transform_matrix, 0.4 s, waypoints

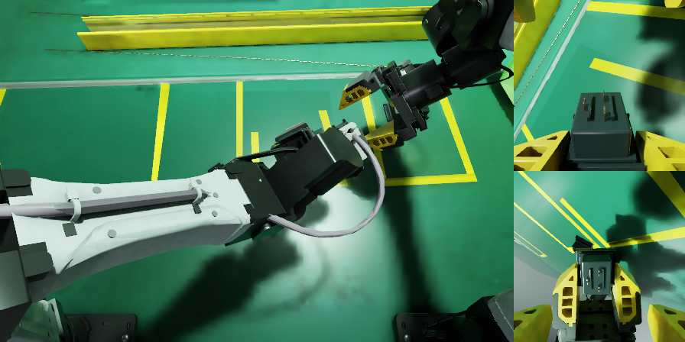R 325 -151 133, -13 73 -67, -64 -58 -51, 62. L 303 -80 90, 74 -33 -59, -66 -52 -54, 42. Camera 52 13 563, 39 0 -92, 0 -100 0
right matrix: 0.756 -0.641 -0.132 0.325 -0.360 -0.575 0.735 -0.151 -0.547 -0.508 -0.665 0.133; gripper: 0.062
left matrix: 0.135 -0.664 0.736 0.303 -0.788 -0.522 -0.326 -0.080 0.600 -0.536 -0.594 0.090; gripper: 0.042

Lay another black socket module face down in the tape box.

right matrix: 0.756 -0.642 -0.132 0.314 -0.345 -0.562 0.752 -0.137 -0.557 -0.522 -0.646 0.142
left matrix: 0.125 -0.637 0.760 0.300 -0.769 -0.546 -0.331 -0.086 0.627 -0.543 -0.558 0.094; gripper: 0.000
